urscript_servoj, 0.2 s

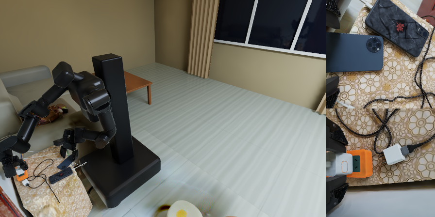R joints -66 -1 95 -41 12 55 71, 514 -150 53, -4 -31 -95, 99 -12 -1, 42. L joints 2 2 -62 -91 59 1 85, 226 -66 3, 38 17 -91, 42 -91 0, 82. Camera 359 1141 1065, -60 -61 -52, -72 70 0
servoj([-1.1509, -0.0122, 1.6597, -0.7157, 0.2049, 0.9525, 1.2472]) # right
rq_move(126) # right
servoj([0.0352, 0.0311, -1.0885, -1.5963, 1.0321, 0.0115, 1.4885]) # left
rq_move(0) # left

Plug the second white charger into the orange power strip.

servoj([-1.1311, -0.0101, 1.6442, -0.7091, 0.2152, 0.9477, 1.2385]) # right
rq_move(255) # right
